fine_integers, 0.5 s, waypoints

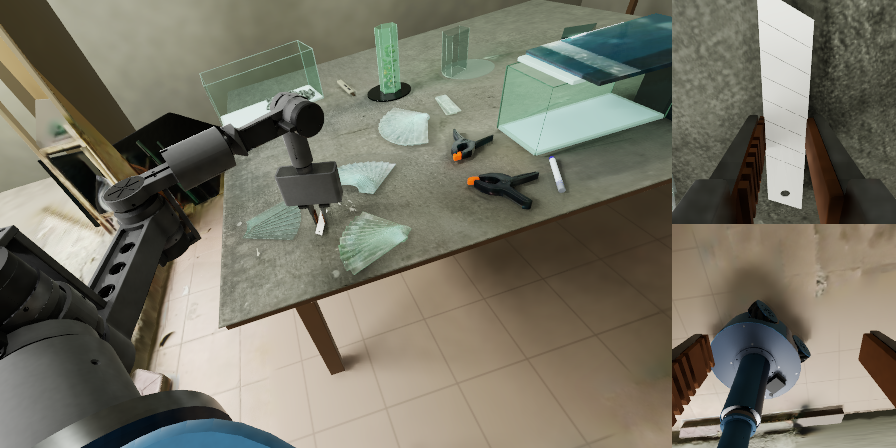R 272 -486 269, -1 0 -100, -67 -74 0, 68. L 526 536 18, 0 0 -100, 55 -83 0, 17. Base. Head 42 48. Camera 176 37 545, 46 58 -68, 64 -74 -20
27218,-48619,26909,29317,-11214,-80,6800,52620,53621,1841,-30047,-9050,43,1727,0,0,0,7332,8364

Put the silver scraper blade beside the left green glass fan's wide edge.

27209,-48628,26900,29298,-11234,-74,6800,52626,53603,1265,-30051,-9043,40,3238,-29,-3,2,7304,8379
